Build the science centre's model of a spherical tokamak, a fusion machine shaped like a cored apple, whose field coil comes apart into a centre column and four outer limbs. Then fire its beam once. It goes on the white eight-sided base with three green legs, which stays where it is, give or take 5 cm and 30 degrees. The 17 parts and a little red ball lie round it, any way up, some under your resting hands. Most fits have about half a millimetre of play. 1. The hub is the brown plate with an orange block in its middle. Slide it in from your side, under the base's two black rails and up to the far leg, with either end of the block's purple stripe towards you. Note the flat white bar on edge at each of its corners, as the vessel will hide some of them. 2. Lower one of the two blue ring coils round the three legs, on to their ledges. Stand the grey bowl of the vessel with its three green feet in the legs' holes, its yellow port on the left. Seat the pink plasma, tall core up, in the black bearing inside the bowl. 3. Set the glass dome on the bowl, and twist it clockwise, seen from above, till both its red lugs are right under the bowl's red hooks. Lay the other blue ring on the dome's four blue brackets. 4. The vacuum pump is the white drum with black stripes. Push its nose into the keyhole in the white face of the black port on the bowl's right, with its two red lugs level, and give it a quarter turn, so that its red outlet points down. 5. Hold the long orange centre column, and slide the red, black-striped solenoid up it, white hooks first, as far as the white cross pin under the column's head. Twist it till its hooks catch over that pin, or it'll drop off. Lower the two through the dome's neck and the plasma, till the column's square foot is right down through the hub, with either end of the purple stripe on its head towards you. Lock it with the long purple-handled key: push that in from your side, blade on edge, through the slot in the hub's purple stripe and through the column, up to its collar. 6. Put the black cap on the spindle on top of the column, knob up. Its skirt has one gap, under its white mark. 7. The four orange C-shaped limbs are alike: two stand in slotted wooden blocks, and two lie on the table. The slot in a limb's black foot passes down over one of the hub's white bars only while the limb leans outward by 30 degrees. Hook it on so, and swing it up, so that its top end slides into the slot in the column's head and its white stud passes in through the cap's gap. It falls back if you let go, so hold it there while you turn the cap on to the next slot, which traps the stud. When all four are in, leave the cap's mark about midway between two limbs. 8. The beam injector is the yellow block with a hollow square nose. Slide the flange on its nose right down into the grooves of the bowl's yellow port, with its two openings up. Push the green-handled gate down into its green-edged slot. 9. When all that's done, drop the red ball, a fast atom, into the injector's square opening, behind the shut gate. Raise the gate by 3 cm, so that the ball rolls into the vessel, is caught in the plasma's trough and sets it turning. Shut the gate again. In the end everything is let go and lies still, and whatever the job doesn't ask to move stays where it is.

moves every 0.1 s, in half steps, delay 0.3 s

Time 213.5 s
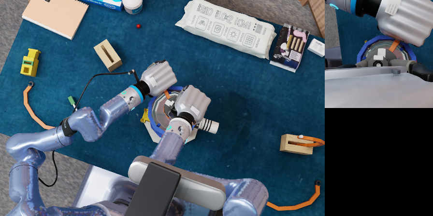C581 R513767297448585509545518587033e549690235 L500794322500600502588499548009e407763265

R500500500501446502490e567496454 L501502497
R500500500501448502490e557498455 L501502497
R500500500499448503490 L501502497
R500500500499448504490 L501502497
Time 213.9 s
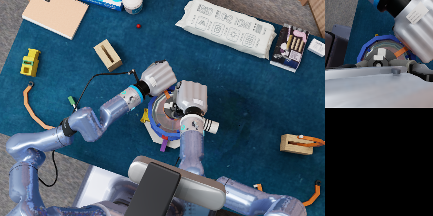C581 R512767297449585487507519598033e565689227 L500794322500600502588499548009e407763265

R499504496498452505490 L501502496
R500500500498472505490 L501502496
R499502498504484505490 L501502497
R499500503501488504490 L501502497
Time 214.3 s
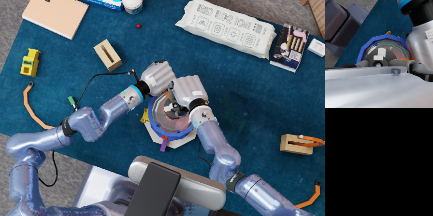C581 R512767297459586468467519592033e573688221 L500794322500600502588499548009e407763265

R502500499494492502490e403440512 L501502496
R502500499492478501490e388444523 L501502496
R506500494499464492490e423474522 L504502494
R506500494501470491490e467498515 L504502494
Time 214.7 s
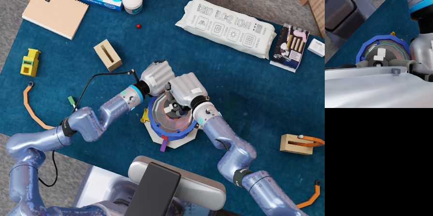C581 R512767297460585465457516589033e568683220 L500795322501600501587499549009e407763265

R505500496499488496490 L504502494
R504502499 L502502495
L502502495
L502502495
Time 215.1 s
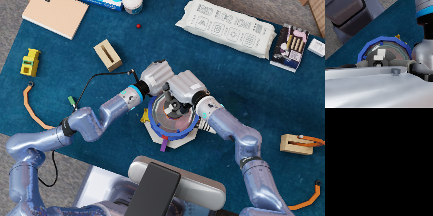C581 R512767297466584458444518581033e555678224 L500794322500600502588499548009e406763265

L503502497
L503502497
L502502495
L501502496
L501502496
L503502497
L503502497
L502502495
L501502496
R502500499500500500519 L501502497500502500540
R502500499500500500519 L503502497500502500540
R502502499500502500515 L502502495500500500540
R497498499501500502506 L499502498501500502533
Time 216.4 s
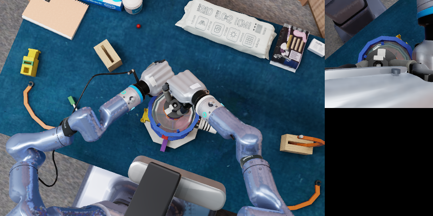C581 R512767297467584457443519580033e555678224 L500794322500600502588499548013e407763265

R494498496 L498504501499500503521
R495498498 L498504501498500501509
L496504501500500500505
L496504501
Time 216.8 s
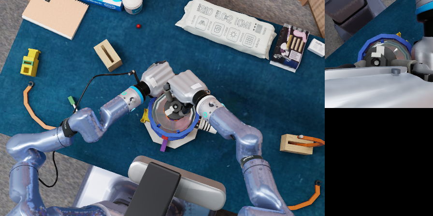C581 R513768297468585458443519580040e555678224 L501794321501600502588498547061e407763265

L496502501
R501494502 L496498506
R503486503 L493492511
R508468510 L483476525
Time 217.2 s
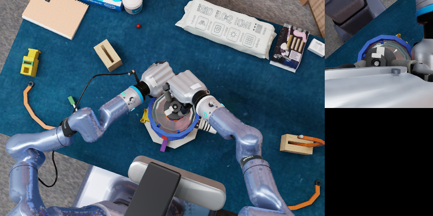C581 R512768297468584457443518580040e555678224 L501794321501600502588498547065e406763265

R509454514 L476460540
R542466530508506497500 L447476562504494499500
R574484544512514498500 L423502571504492499500
R601502523515524501500 L405528575502490499500
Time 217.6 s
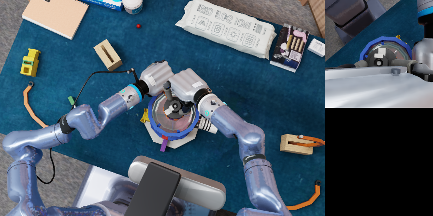C581 R513763298466584457444519580040e554677223 L499794322499600499589501546065e404760266

R604506494520528504500 L407536568502492499500
R599510462520532508500 L410546564502492499500
R593508449518534509500 L410550564504492499500
R588508441517534511500 L413558561502492499500
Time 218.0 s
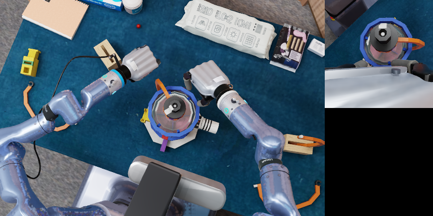C581 R529760303464588470452510587040e561677218 L484796334500600499587501550065e395752267

R587508439519534513500 L415562561503492501500
R588506441520532510500 L426556555505494502500
R589508440520532508500 L434550548
R589508440521530506500 L457530534503498501500
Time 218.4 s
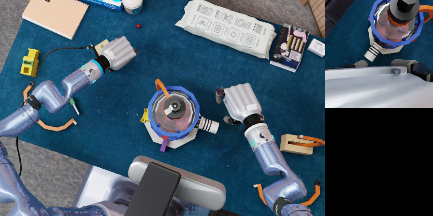C581 R549763292459591492470495595040e577679203 L466809346501600498583500555065e389745267

R591510437521530506500 L470514525
R588510436521528506500 L493500515
R586512435520528504500 L499494509
R582512432520528504500 L506492504
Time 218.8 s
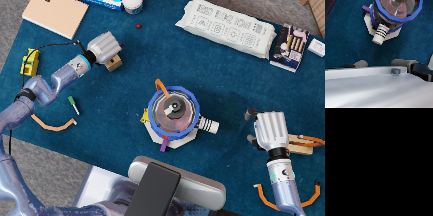C581 R567765279455588515492479597040e583682194 L454819353500600498581501558065e392741271

R579512427520526504500 L508490504
R569510417518524502500 L506490504
R558508409516522503500e524552439 L506490504
R537508411513516502500e515542440 L506492504
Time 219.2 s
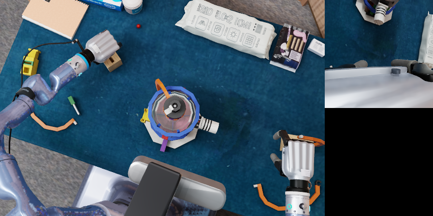C581 R585767266458583537513465593040e590691187 L453820354500600499581501558065e392740272

R520506417509512501500 L503494503
R508504442504508501500 L503494503
R507504464504504499500 L501496504
R501502485
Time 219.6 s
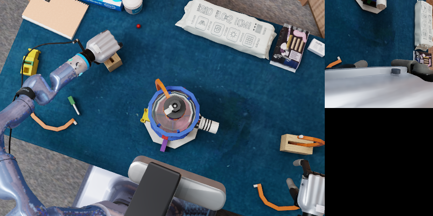C581 R596768248463577552526455586040e594700177 L454819354500600499582501557065e393740272

R500502494
hold
hold
hold
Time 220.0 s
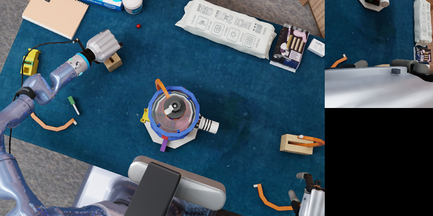C581 R597768241465576555529453584040e595703173 L454819354500600500582500557065e393741272

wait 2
L500514500500500500506
L500524500500500500506
L499530496500500500505
L499528496
L499520496
L497516497
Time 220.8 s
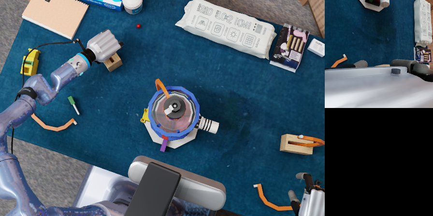C581 R597768241465576554528453584041e595703173 L454821355501600500582499558067e394742272

L499516496
L498520494
L498520494
L499518496
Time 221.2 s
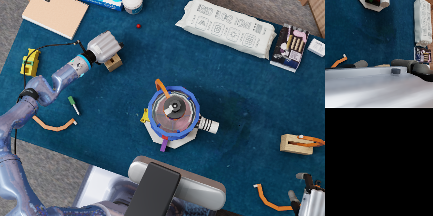C581 R597769241465576554528453584041e595703173 L454824355501600501582499558068e396745272

L501514496
L501508496
L499506496
L499504496
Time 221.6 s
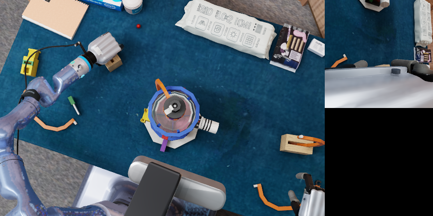C581 R597769241465576554528453584041e595703173 L454827355501600501582499558068e397746272

L499506496
L501506496
L499504498
hold
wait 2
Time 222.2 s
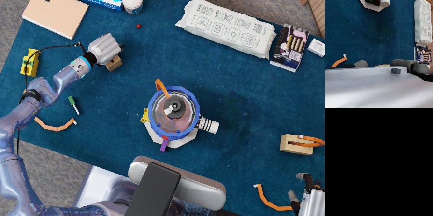C581 R597769241465576554528453584041e595703173 L454827355501600500582499558068e397747272

hold
L500500500500500500460
L500500500500500500460
L502500499500500500460
L502500499500500500460
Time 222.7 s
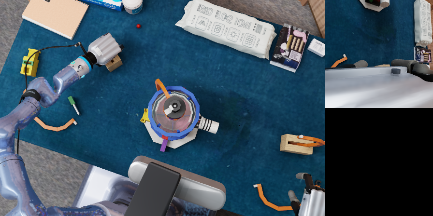C581 R597769241465576554528453584041e595703173 L454827355500600500582500558061e397747272

L500500500500500500460
L500490500
L500480500
L475466496500492500490
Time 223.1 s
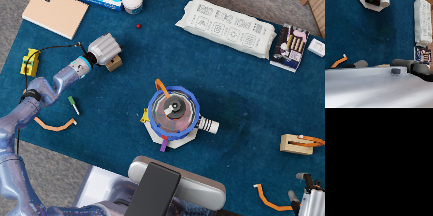C581 R597769241465576554528453584041e595703173 L454827355500600500582500558056e397746272

L450452496501484497490
L416462490502474495490
L400476485502470495490
L390484482500466494490
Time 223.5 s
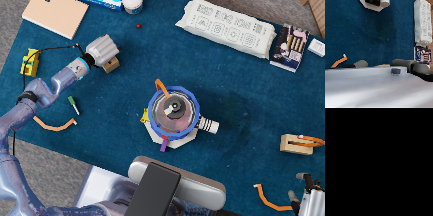C581 R597769241465576554528453584041e595703173 L447824352498600499579503562056e390746267

L390478487502466495490
L399480488504468494490
L402482491504470494490
L443492500505482496490
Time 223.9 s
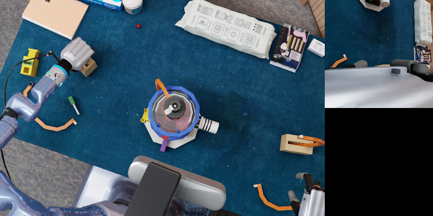C581 R597769241465576554528453584041e595703173 L428824348498600498566503575056e380750254

L480500509506492498490
L501496510505498496490
L498486511
L499484511
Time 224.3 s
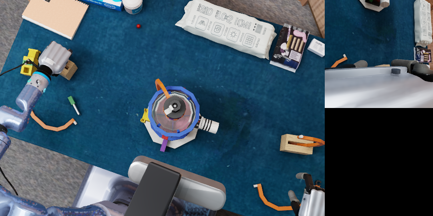C581 R597769241465576554528453584041e595703173 L412825345499600498553502585056e377755242

L503486509
L503486509
L503488508
L501488508
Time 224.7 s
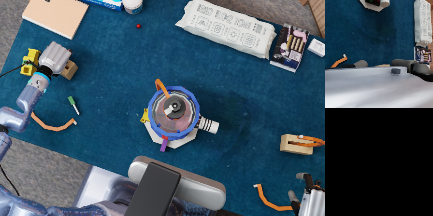C581 R597769241465576554528453584041e595703173 L412825345500600498552501585056e378756242

L500490506
L499494504
L501496502
hold
hold
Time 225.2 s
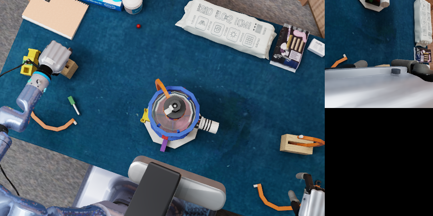C581 R597769241465576554528453584041e595703173 L412824346500600500552500585056e378756242

hold
hold
L500508500
L500512500
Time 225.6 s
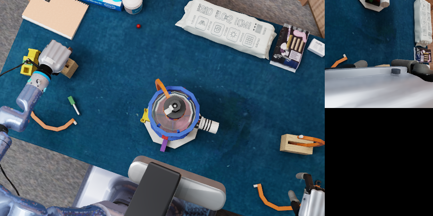C581 R597769241465576554528453584041e595703173 L412824346500600500552500585056e378756242

L499516498
L502518495
L502518495
L503518497
L501514497
